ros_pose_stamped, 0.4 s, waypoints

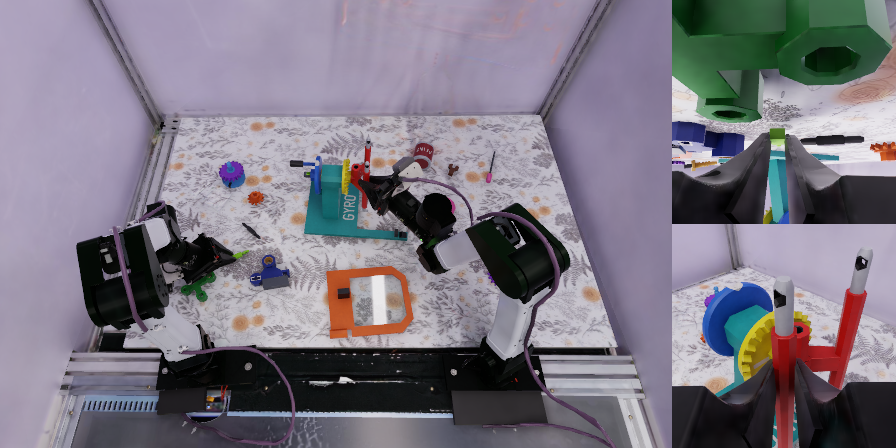R 389 -36 181, 71 69 15, 69 -72 0, 14. L 268 298 22, 18 -35 -92, 87 50 -2, 10. Camera -194 15 965, 51 2 -86, 1 -100 -1
right_pose: {position: {x: 0.3890, y: -0.0358, z: 0.1814}, orientation: {x: -0.603, y: -0.244, z: -0.705, w: 0.283}}
right_gripper: {position: 0.0141}
left_pose: {position: {x: 0.2680, y: 0.2981, z: 0.0220}, orientation: {x: 0.491, y: 0.848, z: -0.108, w: 0.168}}
left_gripper: {position: 0.0099}

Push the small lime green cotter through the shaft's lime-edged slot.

right_pose: {position: {x: 0.3891, y: -0.0359, z: 0.1813}, orientation: {x: -0.603, y: -0.244, z: -0.705, w: 0.283}}
right_gripper: {position: 0.0000}
left_pose: {position: {x: 0.2722, y: 0.3006, z: 0.0580}, orientation: {x: 0.493, y: 0.847, z: -0.098, w: 0.176}}
left_gripper: {position: 0.0000}
